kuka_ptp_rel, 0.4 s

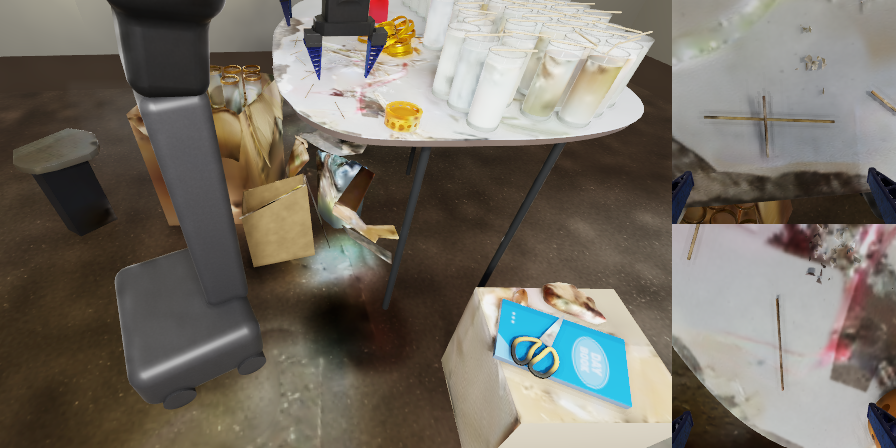R joints -100 -79 86 -131 82 -72 90, 279 -184 90, 2 9 -100, 97 -26 0, 103. L joints -46 83 -34 -109 87 81 78, 371 312 71, 15 -11 -98, -44 -90 3, 103. Camera -124 -853 387, 38 62 -69, 87 -48 5

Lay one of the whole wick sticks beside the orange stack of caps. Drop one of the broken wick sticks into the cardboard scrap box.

L: PTP_REL {A1 -2.44, A2 0.52, A3 -2.56, A4 0.84, A5 -0.17, A6 0.17, A7 -0.24}
